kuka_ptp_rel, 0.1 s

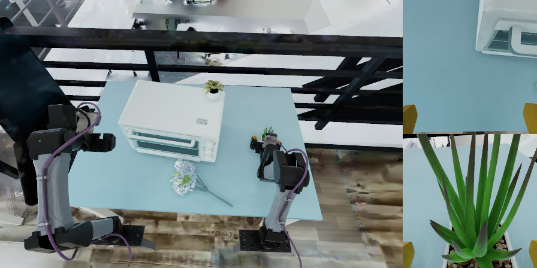R joints -5 123 40 67 5 2, 478 -363 42, 95 -17 -28, -17 -98 0, 93. L joints 12 76 99 -83 6 11, 277 348 324, 51 -1 -86, -2 -100 0, 89. Camera -83 -32 979, 53 1 -85, 4 -100 1

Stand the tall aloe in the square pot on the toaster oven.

R: PTP_REL {A1 -0.02, A2 -0.02, A3 0.03, A4 -0.12, A5 -0.03, A6 0.00}
R: GRIP(87.3)
L: GRIP(90.0)
